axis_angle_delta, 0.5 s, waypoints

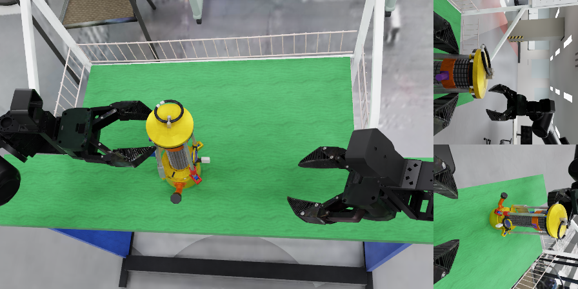R 378 -197 196, 22 77 -60, 96 -29 -2, 60. L 447 43 227, 8 -99 -9, -100 -8 0, 57. Camera 160 -200 874, 38 19 -91, 10 -98 -16

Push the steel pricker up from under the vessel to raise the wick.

right position: -0.1 -0.7 -0.2; rotation: -1.00 -0.07 0.04 3.2; gripper: 6.0
left position: 0.1 0.0 0.2; rotation: -0.87 -0.48 -0.03 0.3; gripper: 1.6
